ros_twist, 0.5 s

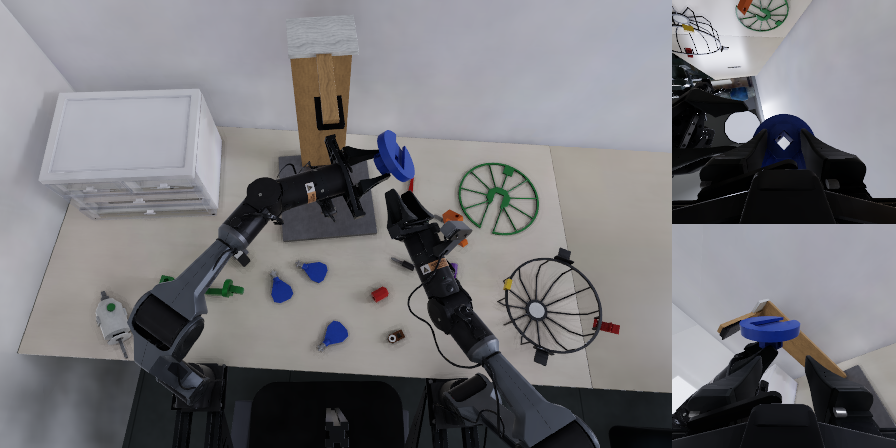R 343 -120 377, 91 41 10, 35 -59 -73, 56. L 395 -73 398, 41 -91 -9, 90 40 17, 42. Camera -6 -3 1088, 37 0 -93, 6 -100 2

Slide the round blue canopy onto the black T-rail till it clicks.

right_twist: {linear: {x: 0.000, y: 0.008, z: 0.016}, angular: {x: 0.09, y: -0.05, z: 0.00}}
right_gripper: {position: 0.056}
left_twist: {linear: {x: 0.000, y: -0.001, z: 0.000}, angular: {x: 0.00, y: 0.00, z: 0.00}}
left_gripper: {position: 0.000}
